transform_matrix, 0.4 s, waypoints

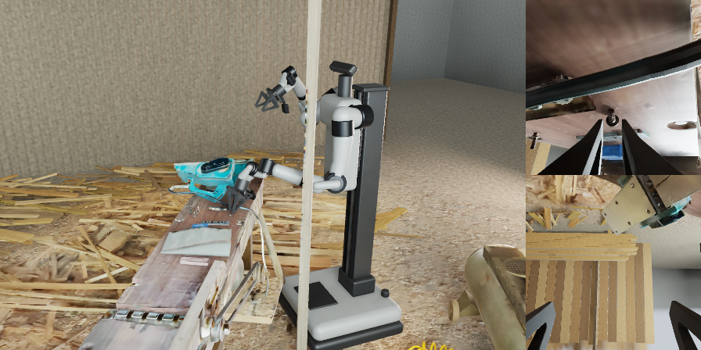R 282 -252 372, 80 0 -60, -1 100 -2, 89. L 520 79 22, 46 27 -85, -58 82 -5, 15. Camera 982 1775 818, -31 -89 -34, -94 33 0
right matrix: -0.604 -0.008 0.797 0.282 -0.018 1.000 -0.003 -0.252 -0.797 -0.016 -0.604 0.372; gripper: 0.089
left matrix: -0.679 -0.575 0.456 0.520 -0.512 0.816 0.267 0.079 -0.526 -0.052 -0.849 0.022; gripper: 0.015

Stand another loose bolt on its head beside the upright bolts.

left matrix: -0.678 -0.579 0.453 0.520 -0.521 0.813 0.260 0.078 -0.519 -0.060 -0.853 0.015; gripper: 0.016
